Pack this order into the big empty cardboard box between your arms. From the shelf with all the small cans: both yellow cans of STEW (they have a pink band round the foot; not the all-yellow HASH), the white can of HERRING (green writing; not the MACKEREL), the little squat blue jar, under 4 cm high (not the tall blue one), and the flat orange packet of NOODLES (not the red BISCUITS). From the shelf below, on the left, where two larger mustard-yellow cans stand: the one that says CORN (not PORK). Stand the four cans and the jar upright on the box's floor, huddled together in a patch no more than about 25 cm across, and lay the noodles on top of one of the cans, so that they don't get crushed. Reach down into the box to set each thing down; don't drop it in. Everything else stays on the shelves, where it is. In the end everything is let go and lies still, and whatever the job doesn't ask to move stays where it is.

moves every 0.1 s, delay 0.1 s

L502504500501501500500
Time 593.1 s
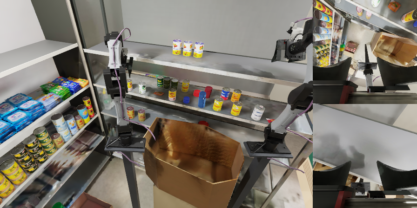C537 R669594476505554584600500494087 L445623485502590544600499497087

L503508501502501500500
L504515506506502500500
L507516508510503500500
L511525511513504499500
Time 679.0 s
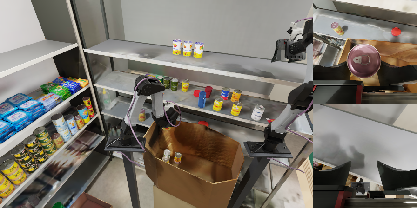C537 R669594476505554584600500494087 L517710477511548587599503486070

L525545475498496500490
L527553472498495499490
L528561471499493498490
L527564472500492496490
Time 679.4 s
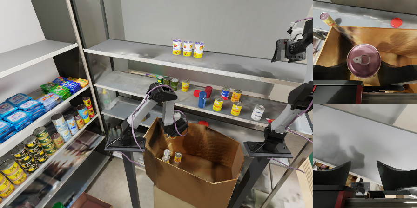C537 R669594476505554584600500494087 L527726468509551585599506485070

L524567476501492495490
L521569479501492495490
L515572483501493497490
L511574485501493498490
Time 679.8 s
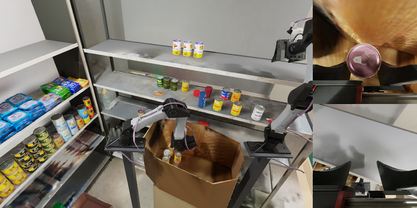C537 R669594476505554584600500494087 L538750458507553584599505489070

L506576489502494499490
L503576492502495499490
L498570496503496499490
L494564498503497500490
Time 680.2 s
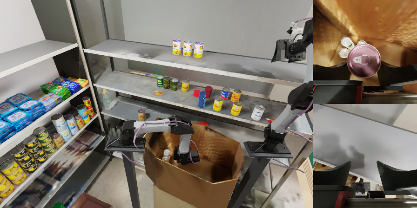C537 R669594476505554584600500494087 L544777454505554584600502493070

L492551500503498502490
L491541501503498502490
L492530502503498502490
L493524503503499502490
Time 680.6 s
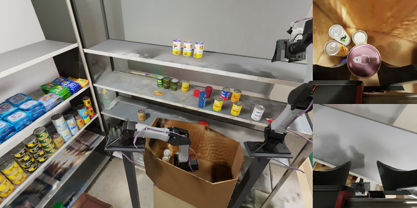C537 R669594476505554584600500494087 L545796452504554584600501494070

L491519503503499503490
L489517503503499504490
L487514503503499504490
L487512503503500503490
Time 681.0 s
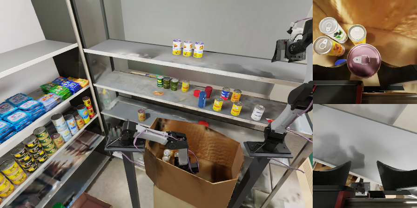C537 R669594476505554584600500494087 L546802452504554584600500495070

L489508503503500503490
L492505503503500503490
L493503503503500503490
L492501503503500504490
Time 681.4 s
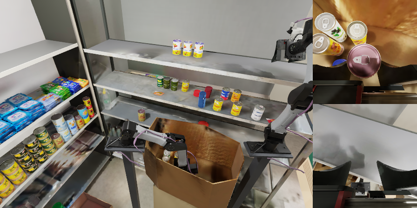C537 R669594476505554584600500494087 L546805452505554584600499495070

L489501503503500505490
L487501503503500505490
L486502503503500505490
L486502503503500505490
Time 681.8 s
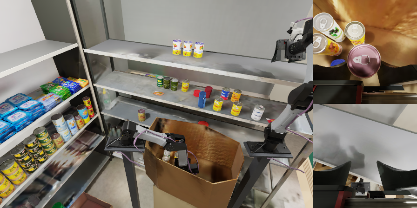C537 R669594476505554584600500494087 L547805452505554584600498495070

L486502503503500505490
L486502503503500505490
L486501503503500505490
L488501503503500505490
L490501502502500504490
L492501501501500503490
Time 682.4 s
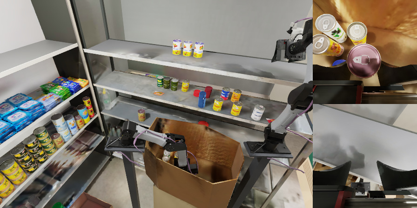C537 R669594476505554584600500494087 L545805453504553585600500495070

L494500501
L495500501
L495500501
L495500501
L495500501
L495500501
L495500501
L495500501
L496500501
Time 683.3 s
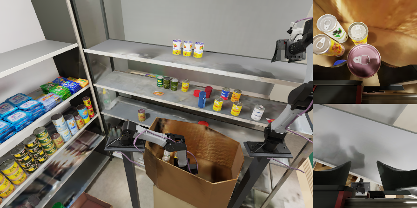C537 R669594476505554584600500494087 L545805453504553585600500495070

L496500501
L496500501
L496500501
L496500501
L499498501501500501517
L504496501500500500517
L505496501500500499515
L505499498
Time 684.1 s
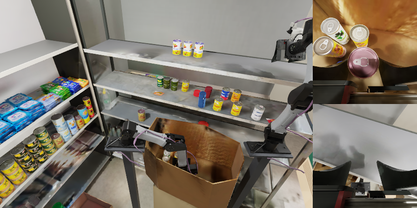C537 R669594476505554584600500494087 L544804454503550587600502496085

L514492500496500498500
L523483502495500497500
L525474502495500496500
L525468500495500495500
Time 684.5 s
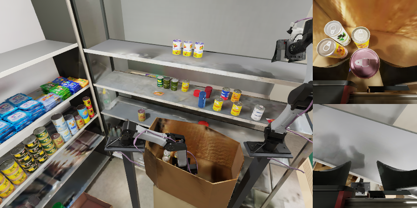C537 R669594476505554584600500494087 L544802454502548587600504495086

L520464500495500495500
L513463500495500496500
L509451500495500496500
L509438501495500496500
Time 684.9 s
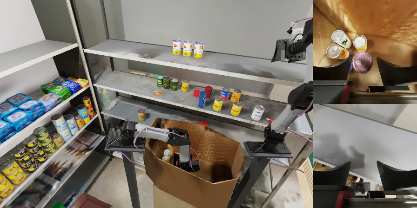C537 R669594476505554584600500494087 L545790455503548588600504495086

L509425503495500495500
L509419506495501495500
L506418511495501495500
L502420515495502497500
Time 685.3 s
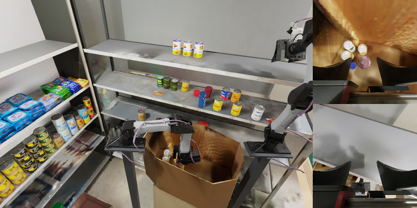C537 R669594476505554584600500494087 L544765456504548588600502494086

L493425521494504498500
L487428524494506499500
L478434529494508501500
L474440531493511503500
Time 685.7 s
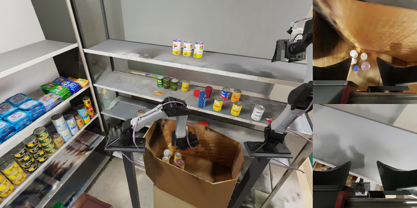C537 R669594476505554584600500494087 L540738464506546589600498494086

L470445534493513504500
L469448535493515505500
L469451536493517505500
L470452537494519504500
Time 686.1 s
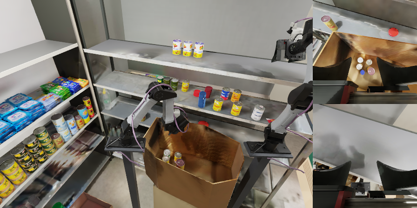C537 R669594476505554584600500494087 L526717478508546588600499491086

L472453537494521502500
L474453537494522501500
L480448541496524499500
L484444544498525498500
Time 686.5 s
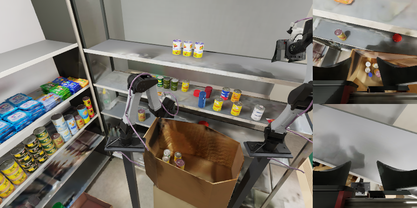C537 R669594476505554584600500494087 L510699494511549586599503486086

L486444546499526497500
L490441551501526496500
L496454557501526495500
L500469561500526495500
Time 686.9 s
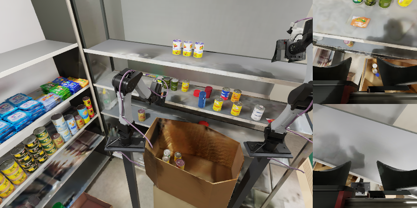C537 R669594476505554584600500494087 L496685510517553583597505477086

L511491558499524495500
L519510553497521496500
L526515541497518496500
L527510535499515495500
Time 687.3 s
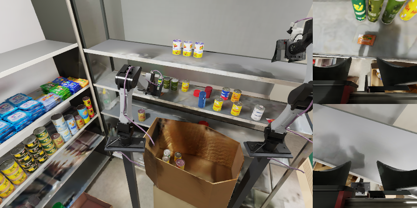C537 R669594476505554584600500494087 L493683530526554580594505466086

L525503525500513494500
L523502518500511494500
L518500510499510494500
L516499505499509494500
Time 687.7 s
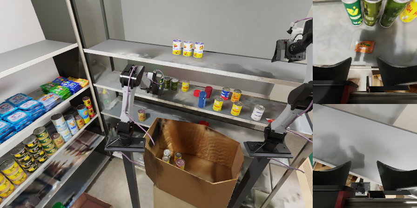C537 R669594476505554584600500494087 L497686538529555578592505462086

L514497503500508494500
L514497503500508494500
L514497503500508494500
L514497503500508494500
L514497503500508494500
L514497503500508494500
